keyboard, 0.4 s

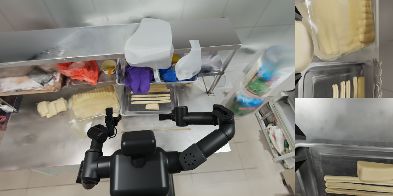R 186 1265 593, -2 87 50, -6 -50 87, 27. L -280 1260 579, -5 66 75, 100 1 6, 81. Camera 1373, -1 86 51, 100 1 0

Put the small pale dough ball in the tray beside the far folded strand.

L> d58 f2 w12 k1 e6 x5
